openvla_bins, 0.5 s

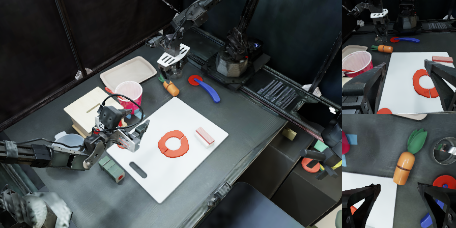R 9 -145 1100, -8 65 75, 61 -56 55, 62. L -101 9 859, 60 -52 61, 79 50 -35, 62. Camera 867, 0 -62 -78

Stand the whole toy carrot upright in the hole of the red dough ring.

118 121 150 102 187 132 255 128 128 128 128 128 128 255
